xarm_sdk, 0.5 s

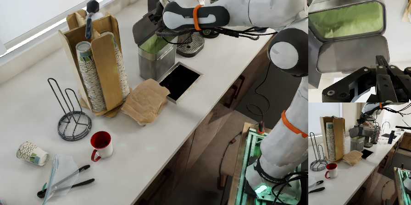R 636 -374 388, 46 -28 -84, 49 87 -2, 0. Camera 278 530 1026, 23 -57 -79, -93 -38 0
arm.set_servo_cartesian([636.1, -373.6, 388.0, -178.3, 32.9, 151.6])
arm.set_gripper_position(5)

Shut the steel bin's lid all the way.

arm.set_servo_cartesian([649.4, -415.3, 405.6, -180.2, 35.9, 150.6])
arm.set_gripper_position(1)
